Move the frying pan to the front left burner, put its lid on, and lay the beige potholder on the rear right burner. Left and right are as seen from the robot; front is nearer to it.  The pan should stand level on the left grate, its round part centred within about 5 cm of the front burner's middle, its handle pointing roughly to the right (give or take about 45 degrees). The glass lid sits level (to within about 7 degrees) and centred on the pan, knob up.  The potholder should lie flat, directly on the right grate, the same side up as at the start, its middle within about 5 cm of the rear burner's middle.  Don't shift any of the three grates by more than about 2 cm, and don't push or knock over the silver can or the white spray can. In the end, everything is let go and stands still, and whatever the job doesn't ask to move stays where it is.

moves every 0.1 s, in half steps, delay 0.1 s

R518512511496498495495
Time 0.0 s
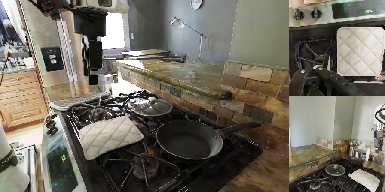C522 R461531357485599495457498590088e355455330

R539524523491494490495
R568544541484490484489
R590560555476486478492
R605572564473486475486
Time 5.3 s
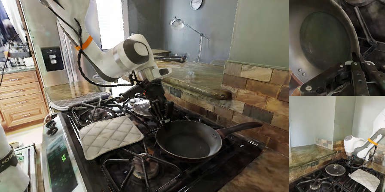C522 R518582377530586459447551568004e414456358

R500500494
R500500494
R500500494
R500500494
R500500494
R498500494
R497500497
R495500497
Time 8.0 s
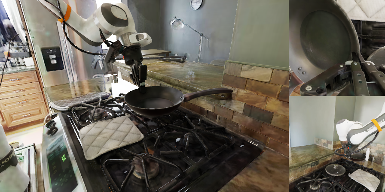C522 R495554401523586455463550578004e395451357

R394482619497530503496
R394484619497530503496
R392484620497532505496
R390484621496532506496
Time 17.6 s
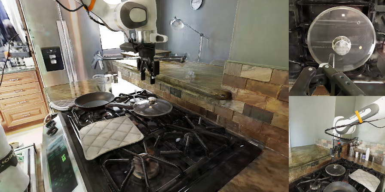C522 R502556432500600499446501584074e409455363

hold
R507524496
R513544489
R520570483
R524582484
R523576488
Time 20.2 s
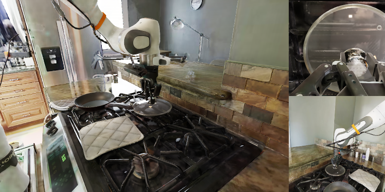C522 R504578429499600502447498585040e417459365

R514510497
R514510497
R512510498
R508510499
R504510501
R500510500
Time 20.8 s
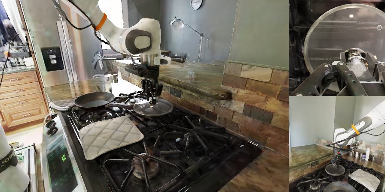C522 R506578428500600501446499584040e418459365

R500510500
R498510501
R498510501
R498510501
R498510501
R498484501
R498458501
R494412502
R491368503
R447362513
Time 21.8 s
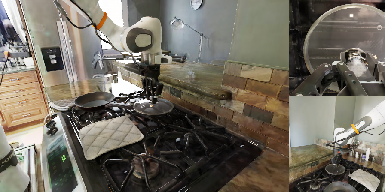C522 R506575428499600500446500584040e417459365

R403370519
R358406528
R327438530
R314460524
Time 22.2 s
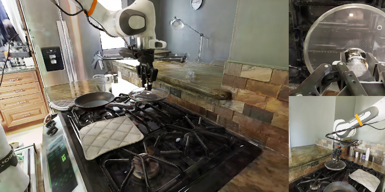C522 R498561432500600499444501583040e408455363

R312470518502506499490
R317470514502506499490
R323468512503508497490
R327466513505508496490
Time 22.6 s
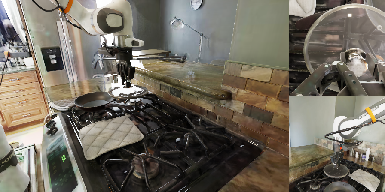C522 R473559438498600498443501582040e395451359

R330468514505508496490
R332470515505508496490
R334474515505508496490
R361498508505508496490
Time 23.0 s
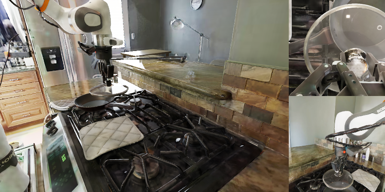C522 R449558442498600498443501582040e383449354

R391524502505508496490
R435538496505508496490
R466544494505508496490
R484524497505508496490
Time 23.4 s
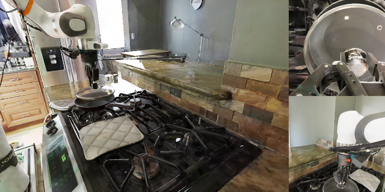C522 R434563443499600498443501582040e377449351

R490508501506508498490
R491494505506506498490
R492488507506506498490
R492486507506506498490
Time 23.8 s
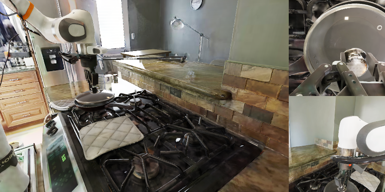C522 R434566442499600498444501583040e377449351

R492486507504506499490
R492486507504506499490
R491486505503506497490
R491486505503506497490
R493486504503504497490
R493486504504504499490
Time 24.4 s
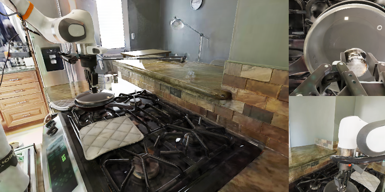C522 R433566443499600498444501583040e377449351

R494486502504504499490
R494486502504504499490
R494486502504504499490
R494486502504504499490
R494486502504504499490
R496486501
R497490499
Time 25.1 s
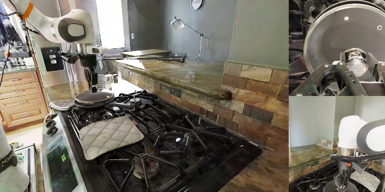C522 R433566443498600499445500584040e376449351

R499494496
R498498494
R500500494
R500502494
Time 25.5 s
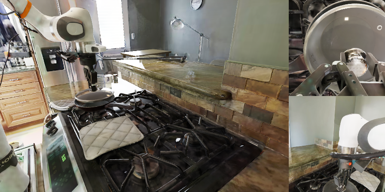C522 R433565444499600500445499584040e375449350

R500500494
R500500494
R499500496
R497508492
R495516491
R495516491
R496518493
R499518496
R499514498
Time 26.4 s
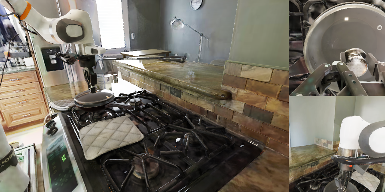C522 R432567443499600500445500584040e375449350

R499516498
R500520500
R500522500
R501524502
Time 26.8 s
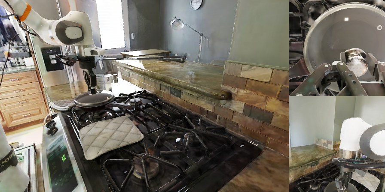C522 R432568442500600500445500584040e375449351

R501520502
R501516504
R503512503
R503510501
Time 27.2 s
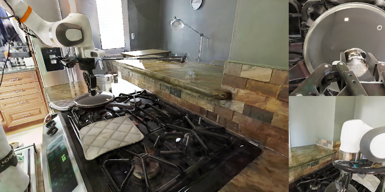C522 R432570442499600500446499584040e376449351

R503510501
R501510502
R501510502
R501510502
R503510501
R503510501
R503508501
R503506501
R502506499
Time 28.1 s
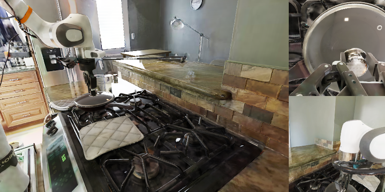C522 R432570442499600500446499584040e376449351

R502506499
R502506499
R502506499
R502506499
R502506499
R502504499
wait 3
R503502501499500498522
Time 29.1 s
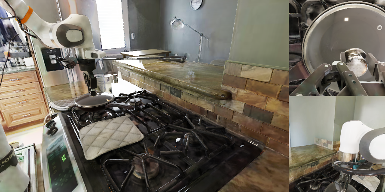C522 R432571442499600500446499584040e376449352

R503502501499500498522
R503502501499500498522
R500502500497500499515
R499502498498500501505
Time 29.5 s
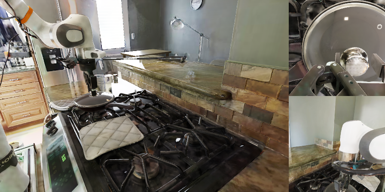C522 R432571442500600501446499584059e376449352

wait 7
R499474498
R501446497
R520422470505500503500
R539404439510500505500
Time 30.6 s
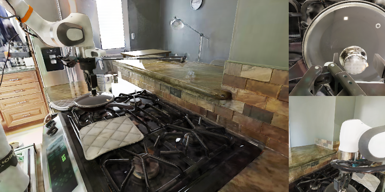C522 R432568443499600500447500585062e376449351

R560426402518502509500
R567452379523502513500
R569482365527502516500
R567500360527502516500
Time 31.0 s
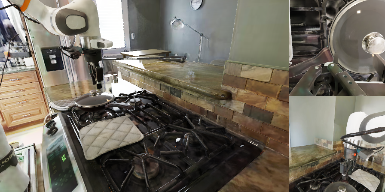C522 R444558431496600506449493586062e371450344

R564506363528502516500
R562504370530500515500
R562502374530500515500
R563500378530500515500
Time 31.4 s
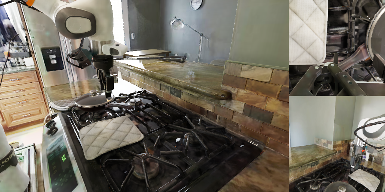C522 R458560409490598518452480585062e370450338

R566500381531502517495
R570502386531502517495
R579502389531502517500
R588502391530500515500
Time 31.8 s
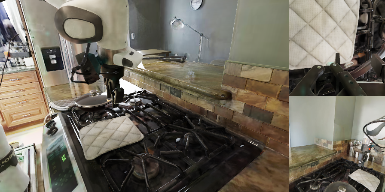C522 R469560388484594530456466583056e374450336

R590502396530500515500
R591502398528500514500
R577502422523500511500
R565502443518500511500
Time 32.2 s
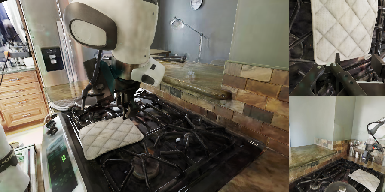C522 R480561370478588542461452579056e386450338

R544502475513498506500
R528498495509496503500
R515496508509496501500
R508492510508498499500
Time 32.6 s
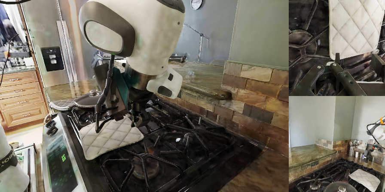C522 R486562363475586545463449577056e395450341

R506490511508500499500
R504488511510500499500
R504490511510500499500
R503490509508500499500
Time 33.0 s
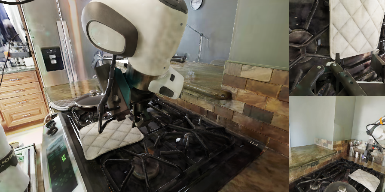C522 R487562364475586545463448577056e396450341

R503490509508498499500
R503490509508498499500
R503490509508500497500
R504492507508500497500
R504492507508500497500
R504492507508500497500
R504492507508500497500
R504492507508500497500
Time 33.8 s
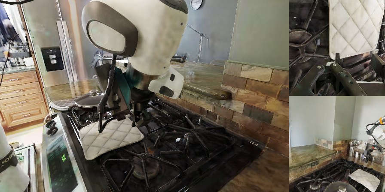C522 R487562364474585545463448577056e396450341

R503492508508500497500
R502494506
R499496504
R499496503
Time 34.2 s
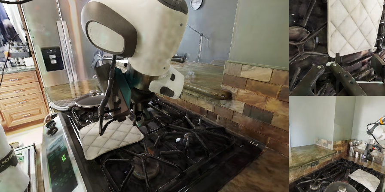C522 R487561364476584548462446576057e396450341

R497498503
R497498503
R497498503
R497498503
R497498503
R498524507
R497552511
R496580514501502502508
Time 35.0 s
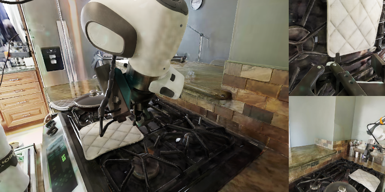C522 R487562365475584549462445575057e397450341

R496604514498504501508
R499602511496504499506
R499594509495504497500
R501580508495502497500
